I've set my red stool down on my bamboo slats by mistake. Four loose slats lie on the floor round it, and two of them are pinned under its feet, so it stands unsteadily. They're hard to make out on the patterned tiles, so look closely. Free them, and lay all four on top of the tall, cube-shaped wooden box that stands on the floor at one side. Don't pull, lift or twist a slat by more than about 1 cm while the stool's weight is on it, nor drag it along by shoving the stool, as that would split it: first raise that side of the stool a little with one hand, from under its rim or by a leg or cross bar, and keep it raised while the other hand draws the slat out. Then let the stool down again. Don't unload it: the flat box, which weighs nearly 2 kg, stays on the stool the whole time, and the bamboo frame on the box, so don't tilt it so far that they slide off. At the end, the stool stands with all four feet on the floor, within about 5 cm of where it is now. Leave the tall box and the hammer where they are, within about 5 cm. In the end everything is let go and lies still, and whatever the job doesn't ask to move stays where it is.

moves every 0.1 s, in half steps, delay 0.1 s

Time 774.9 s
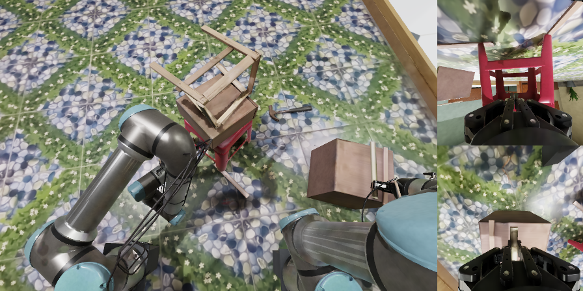C569 R646691280505597525403499524017 L475714328570521569430496572004

R515556498501508499490 L511502526513482480500
R507538498 L512502522507490487500
R503524497 L511504518504494493500
R501512499500502500524 L507504510
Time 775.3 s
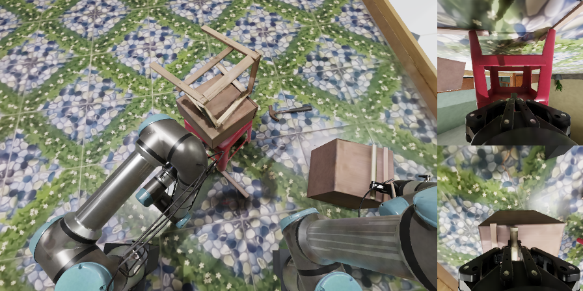C569 R649697280507597525404500528017 L475714330565508576424499565001

R501504499500500500524 L503504506
R501502499500500500524 L501504501
R501500499500500500524
R501500499500500500516
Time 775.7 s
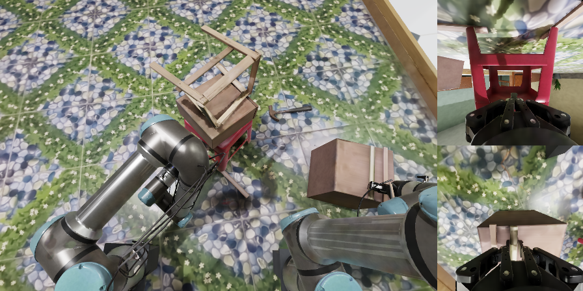C569 R649698280507597525404500529032 L476714331564507576423500564001

hold
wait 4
R500482500
R500464500
R487436502499496499500
